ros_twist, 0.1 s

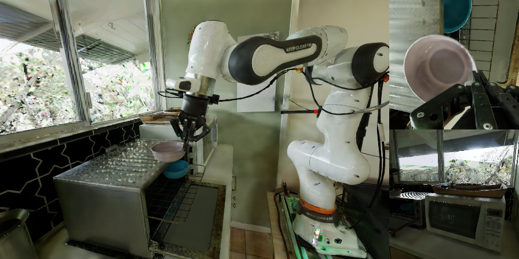R 439 251 315, 26 3 -97, -96 -12 -26, 4. Camera 240 662 476, 37 -90 -22, -93 -37 -4

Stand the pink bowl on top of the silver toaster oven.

twist: {linear: {x: 0.078, y: -0.011, z: -0.011}, angular: {x: 0.00, y: 0.00, z: 0.00}}
gripper: {position: 0.000}
